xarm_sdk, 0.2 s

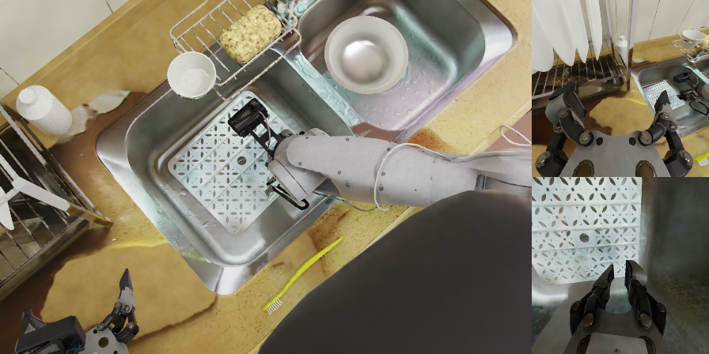R 426 -160 56, 37 -9 -93, 13 -98 14, 19. L 354 230 381, 95 -18 -27, -19 -98 -1, 121. Camera 198 35 1175, 17 -12 -98, -57 -83 0
right.set_servo_cartesian([425.6, -160.3, 55.9, 171.3, -20.4, 10.3])
right.set_gripper_position(134)
left.set_servo_cartesian([354.4, 230.0, 380.9, -177.8, -74.4, -13.1])
left.set_gripper_position(850)

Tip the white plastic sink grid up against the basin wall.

right.set_servo_cartesian([449.9, -153.1, 32.0, 170.9, -19.8, 10.0])
right.set_gripper_position(125)
